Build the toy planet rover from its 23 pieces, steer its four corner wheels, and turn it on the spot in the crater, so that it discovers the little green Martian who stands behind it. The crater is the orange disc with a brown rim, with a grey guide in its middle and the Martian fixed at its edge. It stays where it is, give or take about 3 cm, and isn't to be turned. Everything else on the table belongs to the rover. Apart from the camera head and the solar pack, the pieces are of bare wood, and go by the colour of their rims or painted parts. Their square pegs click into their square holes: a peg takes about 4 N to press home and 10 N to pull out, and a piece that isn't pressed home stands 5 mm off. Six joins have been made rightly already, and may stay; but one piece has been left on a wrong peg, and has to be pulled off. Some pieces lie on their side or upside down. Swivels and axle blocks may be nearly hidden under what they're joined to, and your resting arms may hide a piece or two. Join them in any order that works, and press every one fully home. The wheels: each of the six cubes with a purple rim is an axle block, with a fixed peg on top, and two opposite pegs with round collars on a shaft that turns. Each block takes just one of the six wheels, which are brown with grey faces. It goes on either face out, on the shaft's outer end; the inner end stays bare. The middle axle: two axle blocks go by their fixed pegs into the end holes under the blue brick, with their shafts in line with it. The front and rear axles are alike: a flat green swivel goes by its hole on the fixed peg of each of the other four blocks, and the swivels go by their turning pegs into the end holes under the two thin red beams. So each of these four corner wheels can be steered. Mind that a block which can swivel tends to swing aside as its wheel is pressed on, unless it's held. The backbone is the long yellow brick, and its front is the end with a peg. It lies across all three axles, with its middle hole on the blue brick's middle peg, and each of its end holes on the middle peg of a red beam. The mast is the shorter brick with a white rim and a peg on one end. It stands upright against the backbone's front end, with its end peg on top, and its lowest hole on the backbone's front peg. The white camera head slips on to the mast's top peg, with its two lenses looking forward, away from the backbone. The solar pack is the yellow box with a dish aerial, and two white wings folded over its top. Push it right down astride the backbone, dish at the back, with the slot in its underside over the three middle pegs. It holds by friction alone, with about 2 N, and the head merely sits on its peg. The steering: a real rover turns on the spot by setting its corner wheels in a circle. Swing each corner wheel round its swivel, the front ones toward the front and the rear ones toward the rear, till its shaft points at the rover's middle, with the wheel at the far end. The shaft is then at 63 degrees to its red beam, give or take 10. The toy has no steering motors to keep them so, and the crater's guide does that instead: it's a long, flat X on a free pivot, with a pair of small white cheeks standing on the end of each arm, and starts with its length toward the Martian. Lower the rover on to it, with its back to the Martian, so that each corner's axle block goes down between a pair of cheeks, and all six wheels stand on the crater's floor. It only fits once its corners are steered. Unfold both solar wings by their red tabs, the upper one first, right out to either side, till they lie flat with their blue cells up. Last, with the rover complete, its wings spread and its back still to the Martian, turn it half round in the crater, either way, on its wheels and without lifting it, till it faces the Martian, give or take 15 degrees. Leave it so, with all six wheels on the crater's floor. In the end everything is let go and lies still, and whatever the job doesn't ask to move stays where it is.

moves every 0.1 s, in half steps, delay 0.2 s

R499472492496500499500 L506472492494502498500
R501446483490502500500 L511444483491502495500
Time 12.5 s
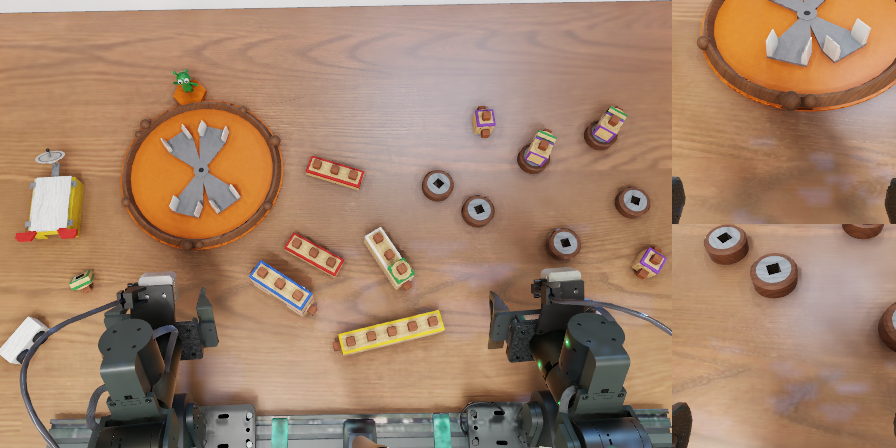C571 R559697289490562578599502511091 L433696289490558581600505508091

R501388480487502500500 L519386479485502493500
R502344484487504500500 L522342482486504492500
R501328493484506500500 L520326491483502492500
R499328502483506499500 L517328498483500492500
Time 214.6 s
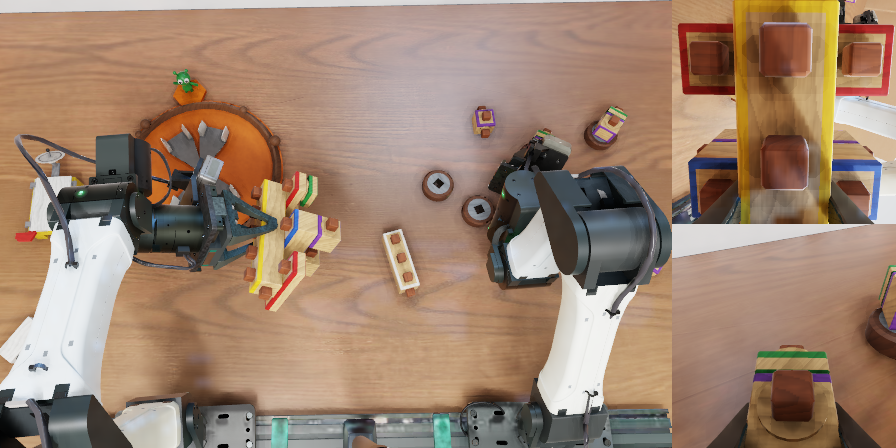C571 R576712354542526587590498456031 L472670304586549515544415529031

hold
R501490498 L509494502485494496490
R500480500 L520488503469488491490
R497452500498498499490 L536476503442480482490
R493424502500496497490 L548466507423472478490
R471390510506476489490 L556454513409468474490
R449368516509458482490 L560446517399466473490
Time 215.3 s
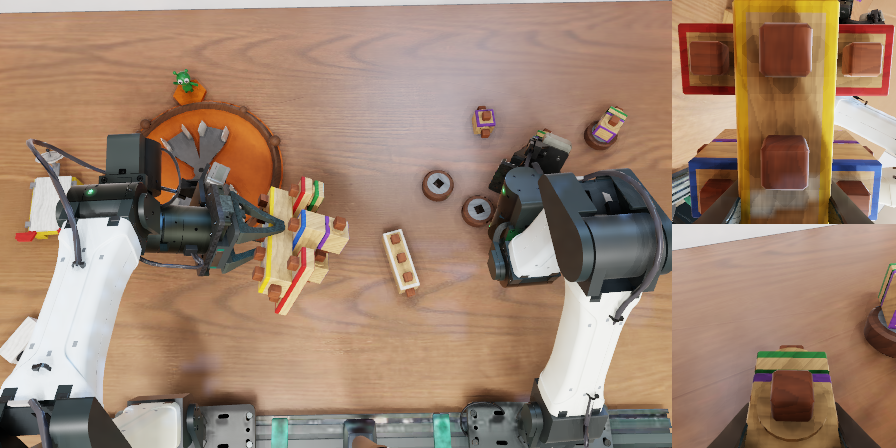C571 R576710354542531585590495457031 L477669302587548509537422550031

R417368511510434465490 L560446514392468476490
R393370507513418452490 L558450510389470479490
R376376489517408440490 L541458509406474484490
R367378474522404433490 L525464510423480488490
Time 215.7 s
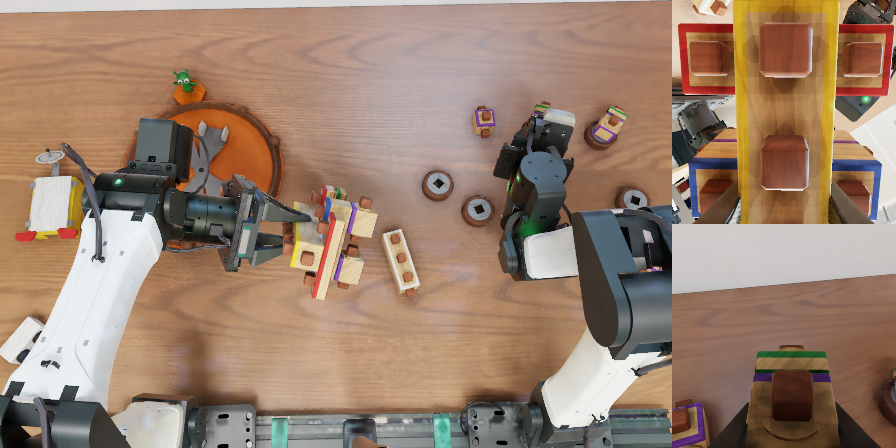C571 R568690357523521595597485480031 L486663302592540500520453586031

R365380454532406428490 L509472515451486491490
R368382438540408424490 L499480514471492495490
R372392419548412423490 L498484516485496496490
R378398403555414424490 L502488517495498496490
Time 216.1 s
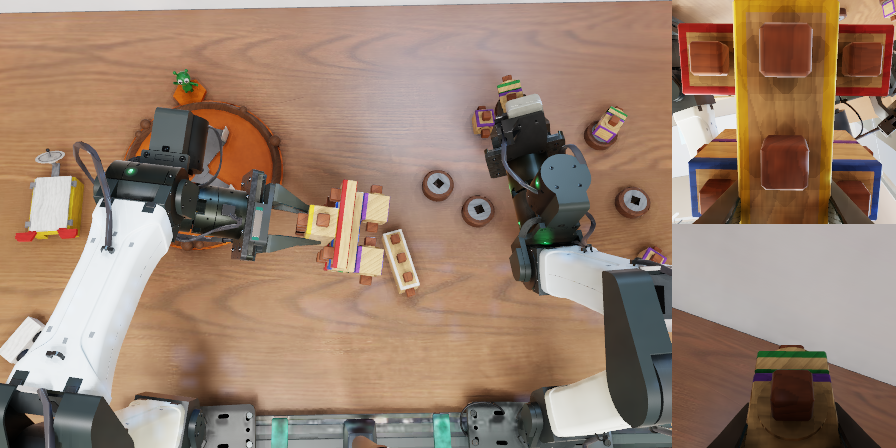C571 R552671353483508598587455519031 L488659301593536496511482598031

R386408387563418427490 L501488518
R393416374567422428490 L499490517
R403430362573426430490 L499490517
R410436352578428434490 L501490518
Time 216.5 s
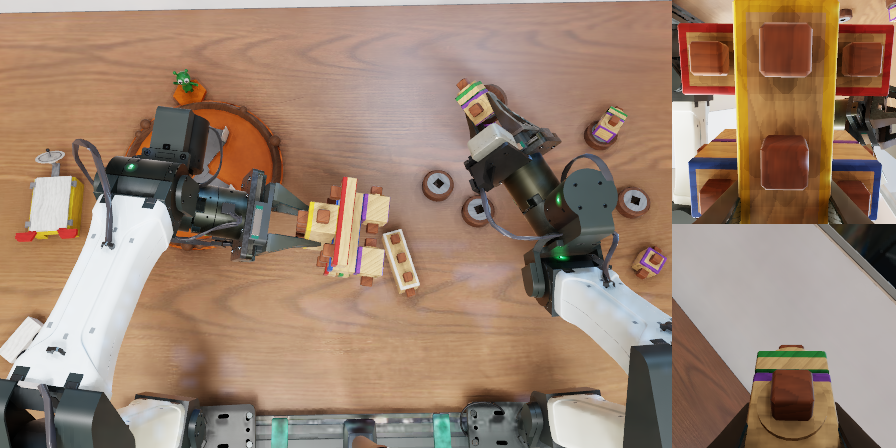C571 R536655340445494583554421530031 L488659301593536495511484598031

R421452348581432439490 L499492514
R431462346583434443490 L499494507
R438478366572446455490 L499496504
R442488390560456466490
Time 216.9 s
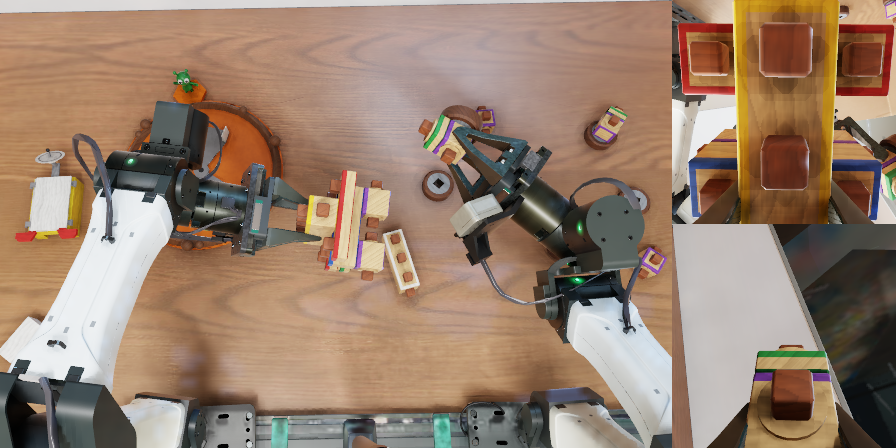C571 R525644321418487555520402506031 L488658302594535496510484598031

R450500427537470479490
R456506455521482486490
R473504473511490493490
R484496482510496497490
